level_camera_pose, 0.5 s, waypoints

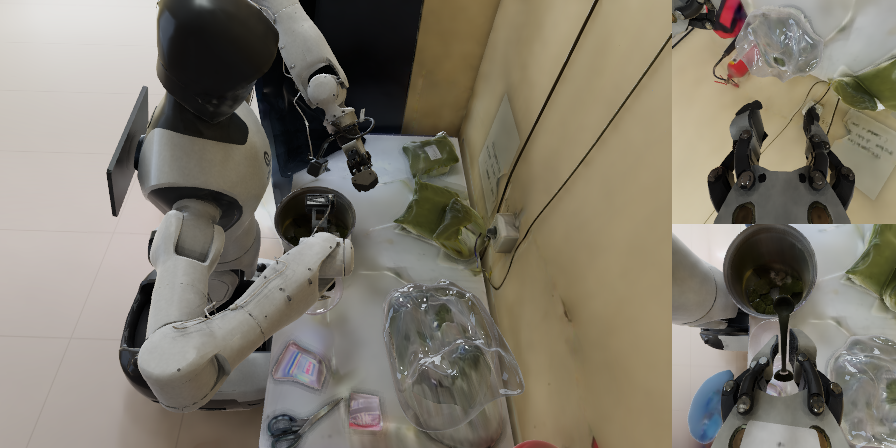R -16 900 601, 0 75 66, 100 -1 1, 14. L 89 812 718, 43 64 -64, 23 61 76, 53. Camera 1147, 0 81 59, 100 -1 0
R496725400500575566600499501014 L522703429543564436523561576053

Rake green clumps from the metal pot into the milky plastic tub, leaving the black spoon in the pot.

R496725400500575566600499501000 L537710440556569454472568567054
